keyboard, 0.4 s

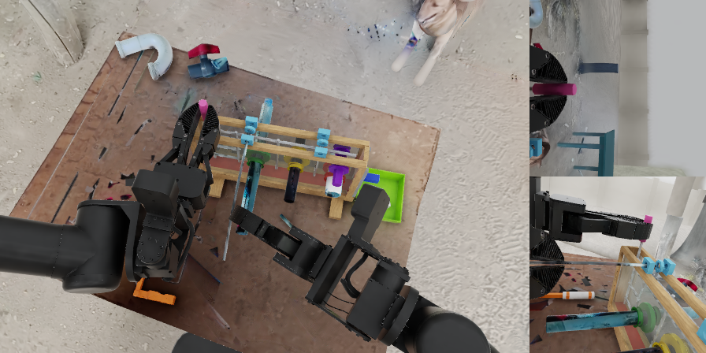R -39 656 215, -72 40 57, 47 88 -4, 4. L -100 623 378, 21 1 98, 98 0 -21, 13. Camera 845, 0 92 39, 100 0 0

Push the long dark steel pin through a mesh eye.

R> d1 w8 x4 L> x13
